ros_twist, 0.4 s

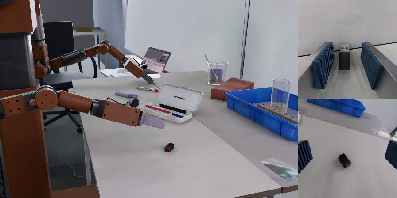R 380 -394 88, 93 -1 -36, 9 -96 27, 88. L 593 312 22, 76 -12 -64, -16 -99 0, 33. Camera 144 -1127 401, 28 91 -30, 96 -29 0

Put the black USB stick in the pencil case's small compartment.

right_twist: {linear: {x: 0.000, y: 0.000, z: 0.000}, angular: {x: 0.00, y: 0.00, z: 0.00}}
right_gripper: {position: 0.088}
left_twist: {linear: {x: 0.001, y: 0.002, z: -0.015}, angular: {x: 0.00, y: 0.00, z: 0.00}}
left_gripper: {position: 0.033}
